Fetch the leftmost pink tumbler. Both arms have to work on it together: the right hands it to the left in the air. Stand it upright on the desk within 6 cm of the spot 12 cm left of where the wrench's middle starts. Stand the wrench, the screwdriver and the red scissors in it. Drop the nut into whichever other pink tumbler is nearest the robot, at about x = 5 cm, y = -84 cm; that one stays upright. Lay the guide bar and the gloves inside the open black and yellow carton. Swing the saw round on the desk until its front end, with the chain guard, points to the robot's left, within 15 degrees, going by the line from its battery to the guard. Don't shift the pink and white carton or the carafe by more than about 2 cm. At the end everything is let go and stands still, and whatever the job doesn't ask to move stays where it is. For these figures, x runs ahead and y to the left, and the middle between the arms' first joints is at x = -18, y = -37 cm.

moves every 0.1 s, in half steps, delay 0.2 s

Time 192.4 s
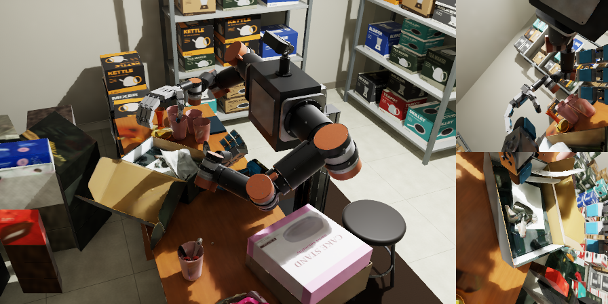C535 R427760689505596473596503528114e476759807 L488757636449451571572522566100e534742529

R476478419502532484491 L522562404478542549517e521500465
R493488421506530483492 L513556400472544543513e504488482
R517498430512528485491e486514341 L496542405469546538515
R529508443518530485492e508518337 L487538406464548534511
R554520452518526485491 L477528413462548533509
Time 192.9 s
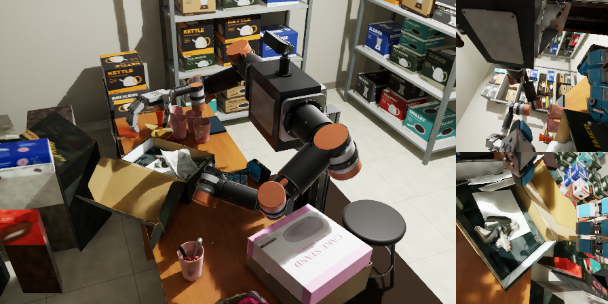C535 R417756671508596472599490494094e459754776 L495773610510457589569568525127e539739518

R565526468524524492492 L470522414459548532506e468452535
R575532481527522495500e548508381 L466516417460546534500e476464532
R582538492530522498500e563514391 L465514426464546536500
R568544482520516497500 L467520422467548539500
R549544477513510498500 L467522422470548540500
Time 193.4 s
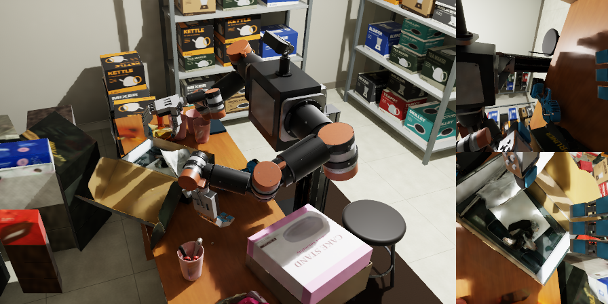C535 R432763663511599494593487465079e466756740 L489781586561502579540586467139e532726523

R523526489509506499500 L477536447480530527500
R506504496 L488550474490514516500
L498530489495508507500e508538496
L501506496e503526503
hold
